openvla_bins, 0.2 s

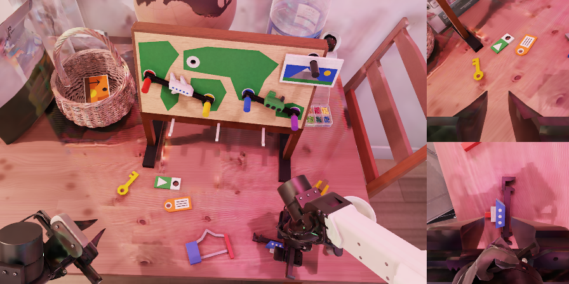R 149 233 814, -20 49 85, 23 -82 53, 37. L -235 173 722, 39 -25 89, 68 73 -9, 23. Camera 849, 3 -52 -85

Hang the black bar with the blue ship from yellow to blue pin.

128 129 130 128 128 128 111 128 128 128 128 128 128 69
